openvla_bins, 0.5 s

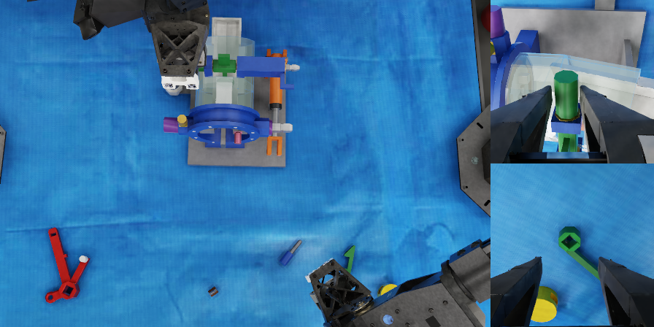R 143 220 723, 0 22 98, -54 -82 19, 37. L -77 -143 689, 2 33 94, 3 -94 33, 15. Camera 809, 2 -21 -98

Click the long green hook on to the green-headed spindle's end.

128 132 146 129 127 127 171 128 128 128 128 128 128 0
